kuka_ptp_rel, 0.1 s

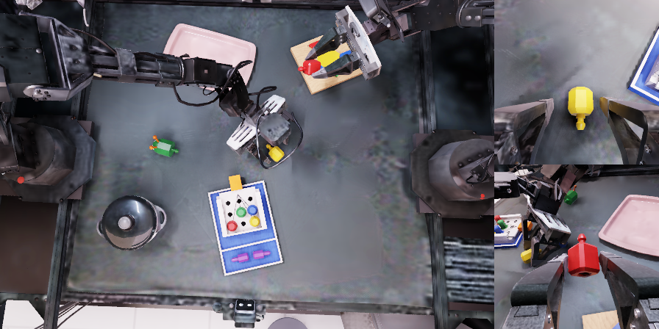R joints -62 15 37 86 76 -132, 199 -122 125, -37 90 -24, 93 35 -14, 31. L joints 20 32 9 117 -45 -73, 39 -58 23, -48 -53 -70, -74 67 0, 54. Camera -104 4 708, 15 1 -99, 4 -100 0

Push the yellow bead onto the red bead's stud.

R: PTP_REL {A1 0.71, A2 0.29, A3 0.05, A4 0.81, A5 -0.08, A6 1.93}
R: GRIP(20.8)
L: PTP_REL {A1 -0.03, A2 -0.14, A3 0.33, A4 -0.51, A5 0.39, A6 0.47}
L: GRIP(45.5)
